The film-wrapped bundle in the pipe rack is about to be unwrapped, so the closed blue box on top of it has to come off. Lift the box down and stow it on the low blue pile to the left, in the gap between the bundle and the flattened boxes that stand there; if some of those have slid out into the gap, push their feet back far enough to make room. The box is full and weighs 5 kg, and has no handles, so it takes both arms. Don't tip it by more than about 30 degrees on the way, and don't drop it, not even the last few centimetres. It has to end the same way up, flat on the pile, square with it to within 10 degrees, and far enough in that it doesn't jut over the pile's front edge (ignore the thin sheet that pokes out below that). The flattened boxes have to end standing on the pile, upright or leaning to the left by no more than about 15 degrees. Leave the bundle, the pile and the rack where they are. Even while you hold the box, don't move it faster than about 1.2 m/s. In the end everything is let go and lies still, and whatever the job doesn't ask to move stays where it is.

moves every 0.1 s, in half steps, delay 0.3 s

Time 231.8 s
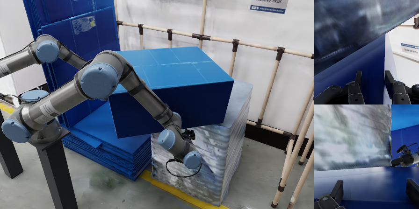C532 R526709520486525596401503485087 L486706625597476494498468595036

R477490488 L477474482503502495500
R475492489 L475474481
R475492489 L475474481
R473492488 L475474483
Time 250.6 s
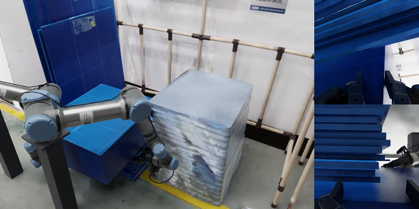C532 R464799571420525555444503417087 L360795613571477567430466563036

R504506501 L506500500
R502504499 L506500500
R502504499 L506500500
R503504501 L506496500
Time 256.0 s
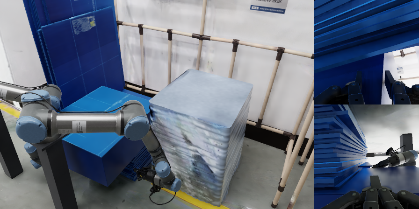C532 R467807541422524558439494421000 L359798613572478566431466563036

R489498472491506505500 L502492499
R491498471490506503500 L502492499
R491496471491508505500 L503492501
R491498471491508505500 L504492499
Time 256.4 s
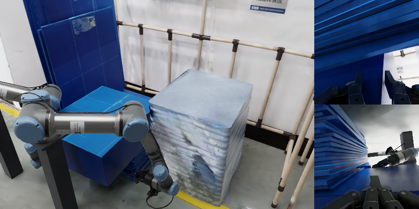C532 R465807536424525560436489424000 L359798614572478566431466563036

R489494472491506505500 L502492499
R489490472491506505500 L502492499
R487486473491506505500 L504492501
R487488473491508505500 L504492501
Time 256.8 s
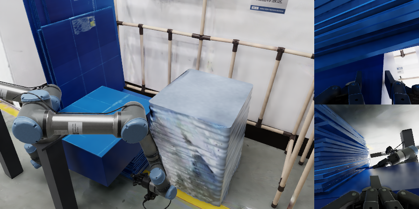C532 R463807530426526562433482428000 L359798613572478567431466563036

R488488475491508505500 L504492501
R489488474491508505500 L504492501
R490488476493506504500 L504492501
R479470454483512507500 L503492501
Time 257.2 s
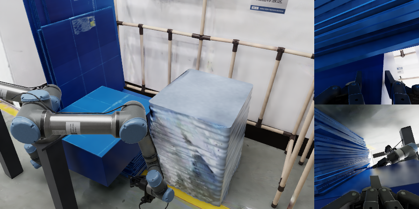C532 R460805525428527563431476432000 L359798613571478567431466563036

R466452433477518514500 L503494501
R454438416470524518500 L503494501
R455438418470524518500 L502494499
R453438419469524516500 L502494499
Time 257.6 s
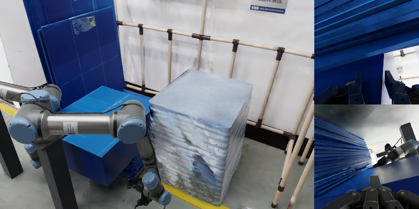C532 R456801519430529566428468438000 L359798613571478566431466563036

R453438419470522518500 L502494499
R449438420470522518500 L502494499
R446438423470524518500 L504494499
R439438429469524516500 L502494499
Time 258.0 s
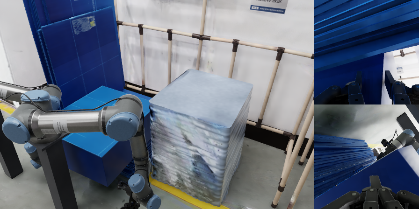C532 R447790504437534570425449457000 L359798613571478566431466563036

R432438434470524518500 L503494501
R423438456470522518500 L504494501
R414438475470524518500 L504494501
R410440508469524516500 L502494499
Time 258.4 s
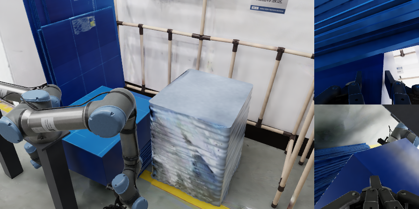C532 R437779490443541572427434479000 L359798613571478566431466563036

R414440526470524518500 L502494499
R422438551470524518500 L504494499
R431438560470524518500 L504494499
R449446563477518514500 L503494501
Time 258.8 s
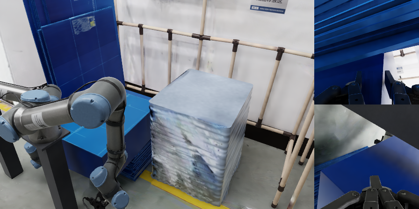C532 R421769487449548571434425503000 L359798614571478566431466563036

R462456557482512510500 L504494501
R479468545493506504500 L504494501
R484474537 L502496499
R495482525 L502496499
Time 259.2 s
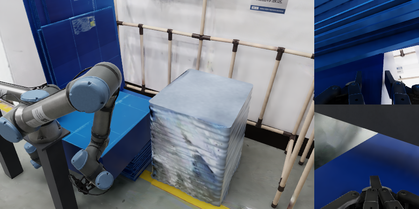C532 R409758497453555569444421525000 L359798613571478566431466563036

R496484520 L504496501
R499492511 L504496501
R500496506 L502496499
L502496499
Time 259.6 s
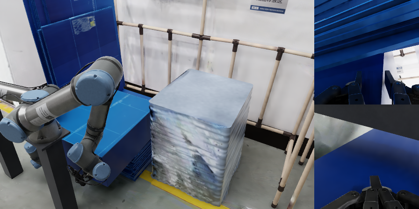C532 R406754503453556569446420527000 L359798613571478566431466563036

L502496499
hold
hold
hold
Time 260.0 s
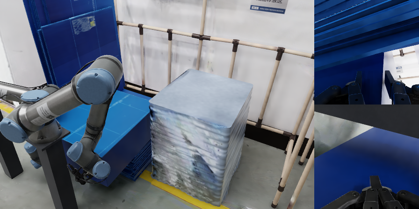C532 R406753504453556569446421527000 L359797614571478567430466563036

hold
R501498502
R501498504
R502498506
R500498506
R501498508
R501498508
R501498510
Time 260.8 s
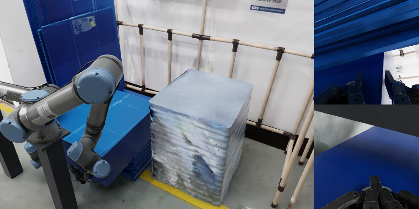C532 R406753505453556569446421527000 L359797614571478567430466563035

R499498511
R500498513
R502496512
R504494513
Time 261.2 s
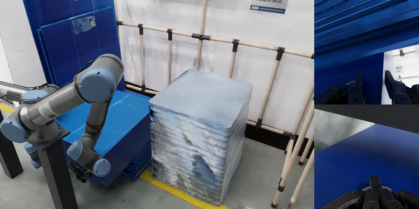C532 R406753506453556569446421528000 L359797614571478567430466563035

R506494513
R508494512
R506496513
R506496513 L501498496
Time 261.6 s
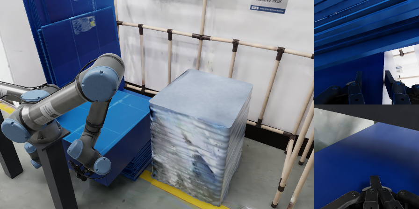C532 R406752508453556568446421528000 L359797614571477567430467563035

R507496515 L501498496
R506496513 L501498496
R506496513
R506496513
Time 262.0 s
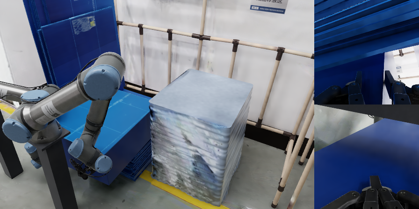C532 R407752510453556568446421528000 L359797614571477567430467563036

R507496515
R506496513 L501498496
R506496513 L500498494
R506496513 L501498496
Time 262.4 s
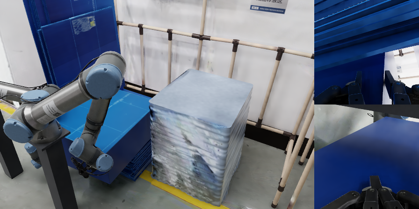C532 R408751512453556568446421528000 L359797614571477567430467563036

R507496515 L503500495
R506496513 L500498494
R506496513 L501500496
R506496513 L501498497
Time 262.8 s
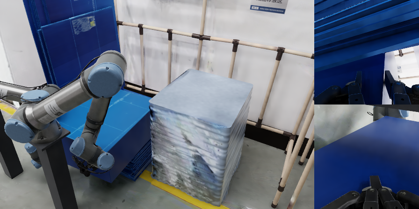C532 R409751514453556568446421528000 L359797614571477567430467563036

R506496513 L501498496
R507494515
R506496513 L501498496
R507496515 L501500496
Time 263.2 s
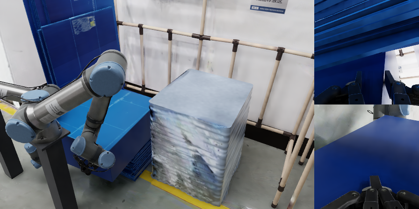C532 R410750516453556568446421528000 L359797614571477567430467563036

R506496513 L501500496
R506496513
R506496511 L500498494
R508496512 L500498494
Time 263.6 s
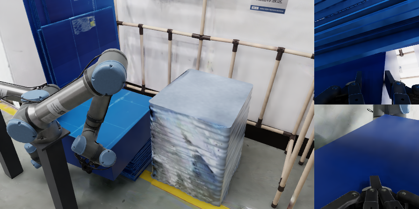C532 R411750518453556568446421528000 L359797614571477567430467563036

R508496512 L500498494
R506496511 L499498492
R506496511 L503500497
R505496509 L503500497
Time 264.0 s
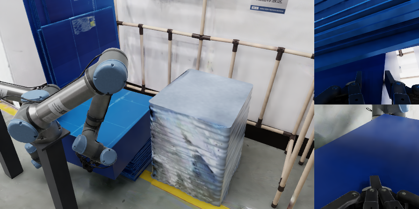C532 R411749519453556568446421528000 L359797614571477567430467563036

R505498509 L503500495
R505498509 L501498496
R505496509
R505496509
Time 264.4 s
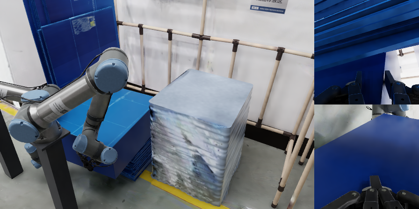C532 R412749521453556568446421528000 L359797614571477567430467563036

R504496507
R505498509
R504498507
R507498508
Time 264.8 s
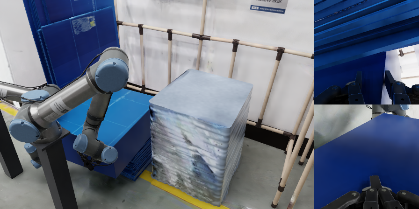C532 R412749522453556568446421528000 L359797614571477567430467563036

R504498507
R504498507
R504498507
R504498507
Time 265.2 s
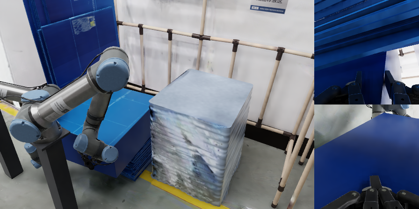C532 R413748523453556568446421528000 L359797614571477567430467563036

R504496507
R504498505
R504498505
R504498507
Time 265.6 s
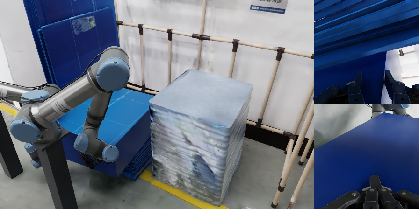C532 R413748523453556568446421528000 L359797614571477567430467563036

R504498507
R504498505
hold
L499500496
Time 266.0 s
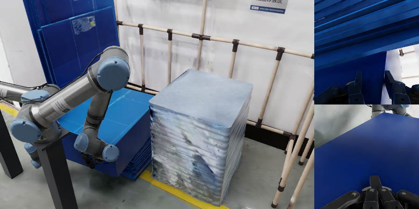C532 R413748524453556568446421528000 L359797614571477567430467563036

R500500500 L499500496
hold
R499500498
R499500496 L498498494
R499500496 L498498494
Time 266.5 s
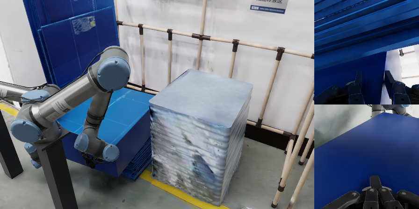C532 R414748524453556568446421528000 L359797614571477567430467563036

R501500496 L498498494
R501500496
R500500494
R501500496
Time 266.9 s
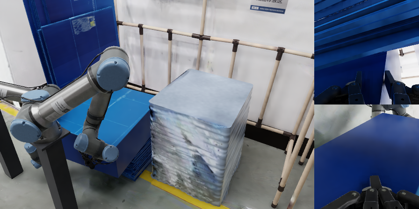C532 R413748523453556569446421528000 L359797614571477567430467563036

hold
hold
hold
hold
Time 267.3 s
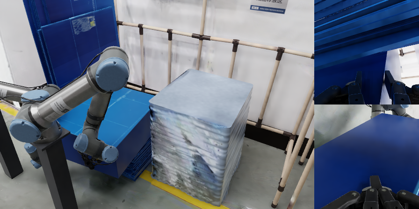C532 R413748523453556569446420527000 L359797613571477566430467563036

L498506501
L495510504
L493516504
L491516505
L489518504
L489518504
R499500498 L484522495496498506500
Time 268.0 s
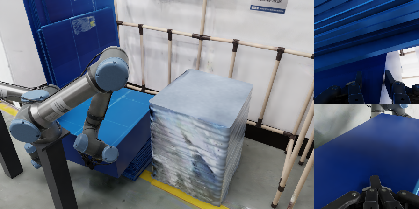C532 R413748523453556569446421527000 L359798614571477566430467564036

R501500496 L479528486490498509500
R500502494 L474530479487498513500
R500502494500498500500 L477528480489500512500
R498502494 L475528481489500512500
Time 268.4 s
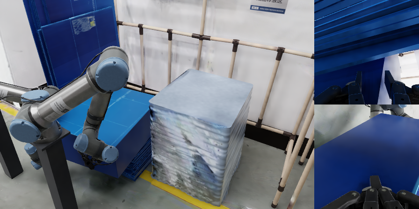C532 R413748522453556569446421527000 L358800614571478567430467564035

R498500494 L475528481489498512500
R502504493504498501500 L474524479489498512500
R506506492507496502500 L472520478489498512500
R508508493507494502500 L470516478489500512500
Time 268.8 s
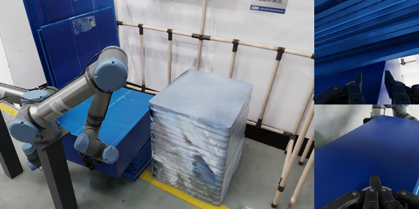C532 R413748521453556568446421527000 L354804610572487568432468566035

R506506494505494503500 L470516478489500510500
R508508493506494500500 L470516478489500512500
R508508493506494500500 L470516478489500512500
R505506496 L476512485492500509500
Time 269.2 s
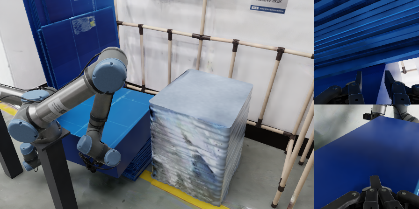C532 R414749520450553569446419523000 L350806606572495569433469567035

R503506497503496503500 L476510485492500509464
R504506494505496503500 L474506483492500509464
R506508494507496502500 L468506479491500511466
R506508494506496500500 L469504481490500509482
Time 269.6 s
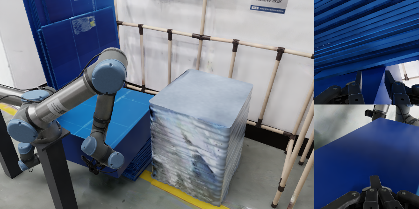C532 R416750519448551569445418518000 L347808603572503569434470569035

R507508496505496503500 L468506479490500509500
R506508494505494503500 L468504479490500509500
R504506494505496503500 L469504481491500511500
R504508494506496500500 L469500481491500511500
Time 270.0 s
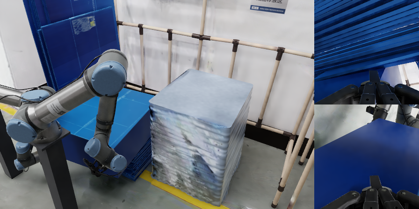C532 R417752518446548569445417514000 L343808599572510569436472571000

R507508496506496500500 L469498481492500509500
R509508495507494502500 L468496479492502509500
R507508496505494503500 L469494481492502509500
R506508494505494503500 L470494480492502509500
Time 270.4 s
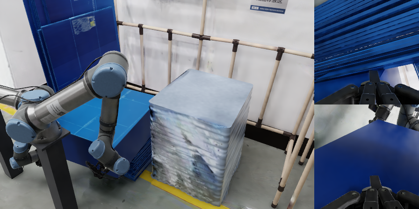C532 R418753517444545569446417510000 L338807595571517568437473573000

R506508494505496503500 L470494480492500507500
R505506496504496501500 L474498485494500506500
R505506496504496501500 L474494485492500509500
R505508496506494500500 L476492485492502509500
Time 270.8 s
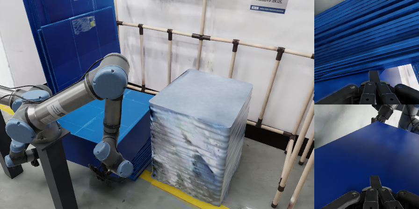C532 R420754516441542569446416505000 L334806591572523566439475575000

R509510495507494502500 L474486479492502509500
R507510496507494502500 L474488479492502507500
R509508495507494502500 L474488479492502507500
R507508496507494502500 L475488481492502507500
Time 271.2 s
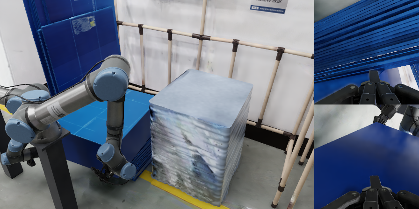C532 R422755515438539568446416500000 L331804588571529564440477577000

R509508495507496502500 L477486480492502507500
R507510496505496503500 L481484479492502507500
R509510495507494502500 L481484479492502507500
R507510496507494502500 L482486476492502507500
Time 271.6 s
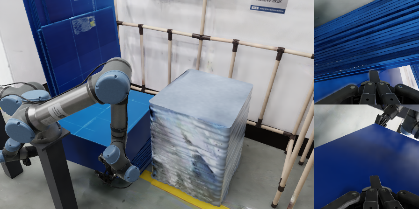C532 R424756514436536568447415494000 L328801584571534561442480579000

R509508495507494502500 L482486476492502507500
R507508496505494503500 L482484478492502507500
R508508498505494503500 L485484480492502507500
R508508498507494502500 L487484479492502507500
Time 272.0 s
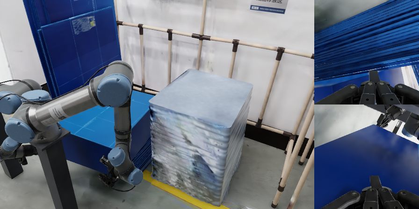C532 R425758513433532567448415489000 L326798579571540558443484581000

R508508498507494502500 L490484476492502507500
R509510495507494502500 L490482476494502506500
R508510498505494503500 L490482476492502507500
R508510498507494502500 L489482478492502507500
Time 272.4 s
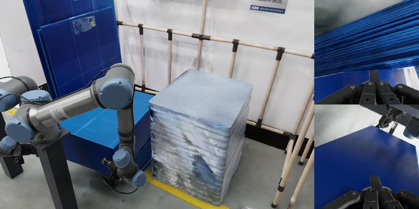C532 R427759513430529566450415484000 L324794575571545554445487582000

R504506499 L489490487494502506500
R506506498504496501500 L493490485496500506500
R506506498504496501500 L497488484496500506500
R508508498507496502500 L499482477494500506500
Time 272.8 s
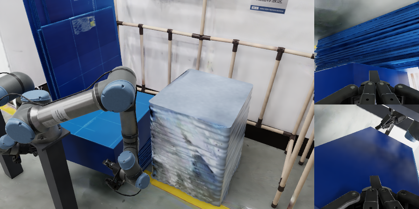C532 R429761512428526564451415479000 L324791570570550551446491584000

R508508498507496502500 L499482477492502507500
R508508498505494503500 L497484478492502507500
R508510498504494501500 L499482477492500507500
R506508498504496501500 L497488484496500506500
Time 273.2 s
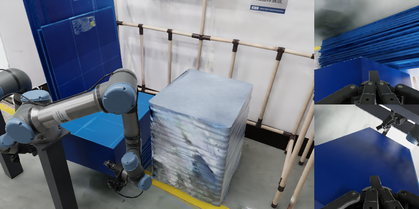C532 R431761512426523563452416475000 L325788566569553548446494584000

R506508498504496501500 L501486485494500508500
R506506498505496503500 L506488486494500508500
R508508498505494503500 L510482484492498509500
R508508499507494502500 L510484486494498508500
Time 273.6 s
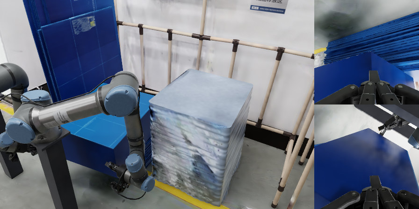C532 R432763511424521562453417471000 L326785562568558545447497585000

R508510499507494502500 L512484486494500508500
R506508500507494502500 L510486486494500508500
R506508498504496501500 L508486487494498508500
R504506501 L507490496496498508500
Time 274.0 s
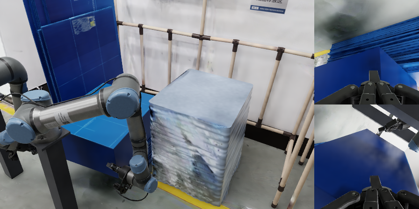C532 R434764511422518560455417466000 L328781558566562542447499585000

R503504501 L511492501498498507500
R501502502501498502500 L511494507498498507500
R501502504 L508494506498498507500
R501504504 L508496506498498507500
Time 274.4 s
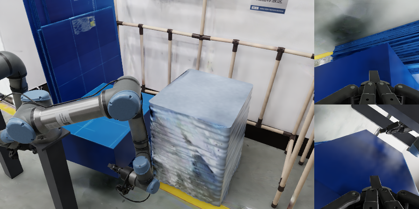C532 R436765511421517559456418463000 L331779556564566540446501584000

R499504503 L506496504500500506500
R499502503503500501500 L506496504
R501502502 L503498503499500504500
L501498504500498506500
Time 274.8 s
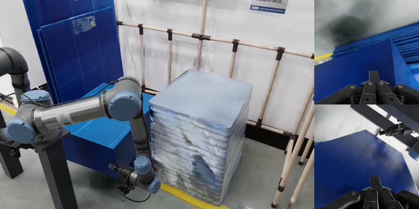C532 R436765511420516558456418462000 L334777556561569539445501584000

L501498504500498506500
R499502503 L501498504
L499500504
R501502502 L499500504499500504500
